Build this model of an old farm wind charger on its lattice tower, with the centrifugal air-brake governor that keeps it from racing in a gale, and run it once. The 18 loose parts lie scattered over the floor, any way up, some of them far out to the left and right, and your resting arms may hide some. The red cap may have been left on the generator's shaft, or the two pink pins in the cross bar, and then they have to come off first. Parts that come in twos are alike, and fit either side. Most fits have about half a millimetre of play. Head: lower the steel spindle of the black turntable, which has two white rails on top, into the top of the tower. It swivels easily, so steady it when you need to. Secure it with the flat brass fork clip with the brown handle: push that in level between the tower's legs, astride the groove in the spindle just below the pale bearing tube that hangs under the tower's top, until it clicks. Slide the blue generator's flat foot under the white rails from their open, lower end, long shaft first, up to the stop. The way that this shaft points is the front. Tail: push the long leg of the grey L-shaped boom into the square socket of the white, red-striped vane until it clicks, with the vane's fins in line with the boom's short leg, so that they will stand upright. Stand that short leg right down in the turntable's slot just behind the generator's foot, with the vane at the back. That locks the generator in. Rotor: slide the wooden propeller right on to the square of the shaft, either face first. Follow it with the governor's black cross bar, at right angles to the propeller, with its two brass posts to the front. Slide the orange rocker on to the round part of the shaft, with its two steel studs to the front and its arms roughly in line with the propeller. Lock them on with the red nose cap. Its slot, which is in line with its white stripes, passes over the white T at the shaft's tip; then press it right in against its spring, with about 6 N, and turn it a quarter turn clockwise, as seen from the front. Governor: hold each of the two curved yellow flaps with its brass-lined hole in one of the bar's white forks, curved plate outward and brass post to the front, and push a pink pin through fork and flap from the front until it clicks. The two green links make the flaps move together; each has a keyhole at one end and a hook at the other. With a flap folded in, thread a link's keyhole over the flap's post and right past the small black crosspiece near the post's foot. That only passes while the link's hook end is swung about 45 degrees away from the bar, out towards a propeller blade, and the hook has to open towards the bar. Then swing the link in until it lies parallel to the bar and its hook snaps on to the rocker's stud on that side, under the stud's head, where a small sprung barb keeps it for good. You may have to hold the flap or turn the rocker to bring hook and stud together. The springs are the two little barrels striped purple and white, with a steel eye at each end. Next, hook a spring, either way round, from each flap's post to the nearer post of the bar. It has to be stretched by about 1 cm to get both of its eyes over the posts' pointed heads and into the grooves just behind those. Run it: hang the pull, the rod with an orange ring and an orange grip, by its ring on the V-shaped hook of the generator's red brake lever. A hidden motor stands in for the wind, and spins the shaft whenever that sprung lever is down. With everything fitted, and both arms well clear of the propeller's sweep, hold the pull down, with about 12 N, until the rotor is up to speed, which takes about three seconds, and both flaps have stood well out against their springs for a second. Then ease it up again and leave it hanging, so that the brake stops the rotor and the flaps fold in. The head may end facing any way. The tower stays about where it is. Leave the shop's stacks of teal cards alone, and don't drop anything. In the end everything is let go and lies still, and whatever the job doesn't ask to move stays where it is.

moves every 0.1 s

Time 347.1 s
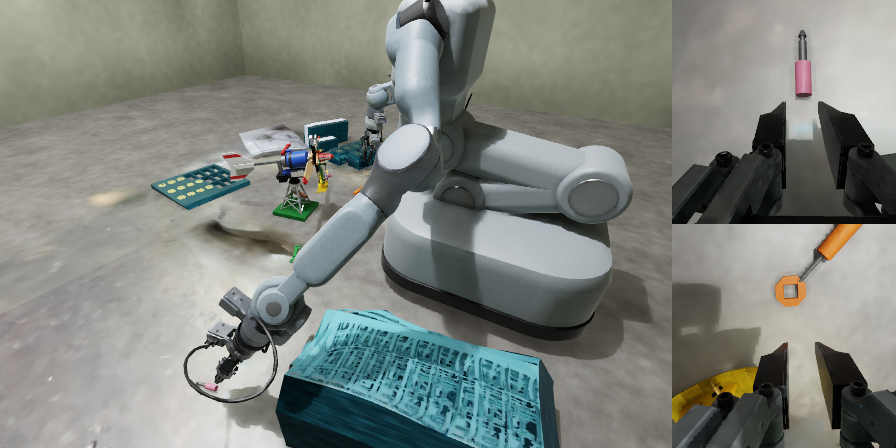C533 R541661639490599501403490477018e632558630 L436680369448585505533514593020e538560400

R499509502514491493500
R500510502514491493500
R500511502514491492500
R500511502514491491500
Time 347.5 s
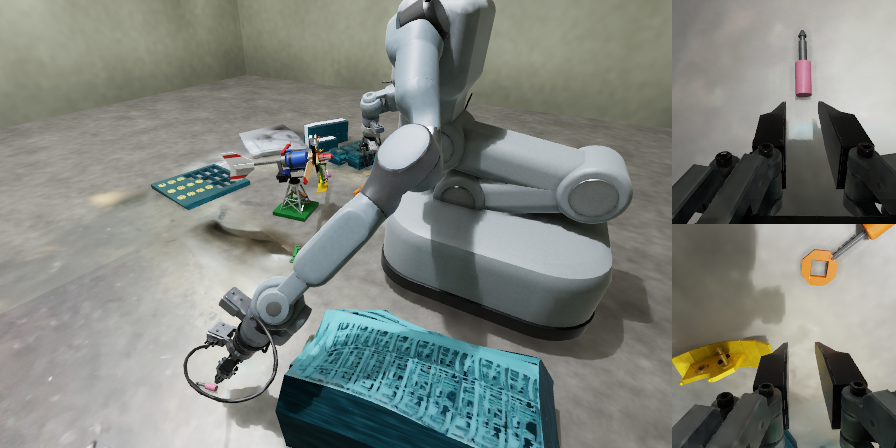C533 R542665642501598522407508465018e626564628 L436680369448585505533514593020e538560400

R500511503515491492500e479511499
R501511503515491492500e479509499
R503511504514491491500
R502512503514491491500
